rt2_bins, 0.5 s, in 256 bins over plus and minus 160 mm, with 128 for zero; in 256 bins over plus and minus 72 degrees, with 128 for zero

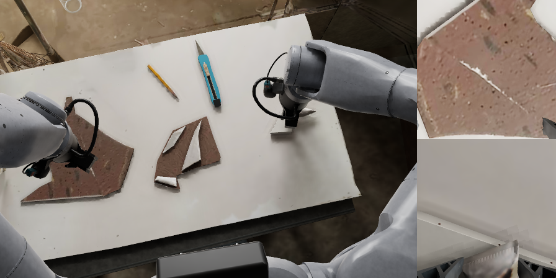R 371 -242 31, -3 2 -100, 95 -31 -4, 33. L 324 252 142, 0 0 -100, 64 77 0, 77. Camera 95 -1 1118, 21 -3 -98, -16 -99 0

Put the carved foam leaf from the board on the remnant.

0 128 129 153 128 128 128 169 128 128 128 128 128 128 1
